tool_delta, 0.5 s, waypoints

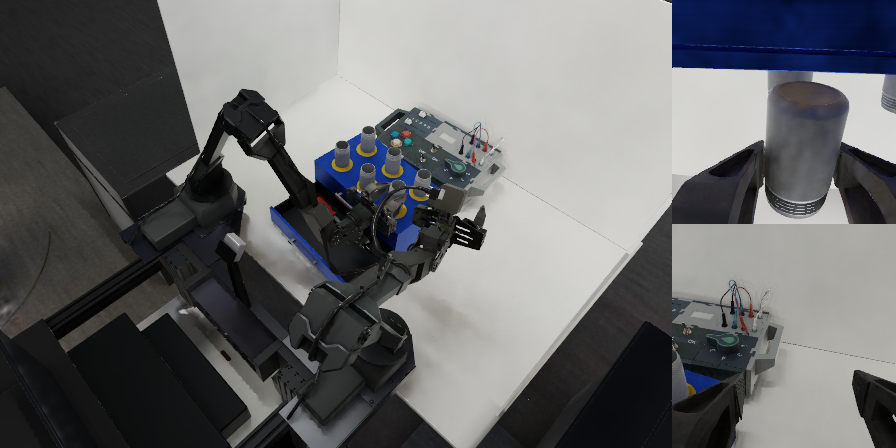R 277 812 663, 55 21 81, 84 -10 -54, 66. L 147 895 774, 77 1 64, -64 -1 77, 38. Camera 1102, 0 80 60, 100 0 0

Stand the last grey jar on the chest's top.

R500500500500500500501 L509493501500498497462
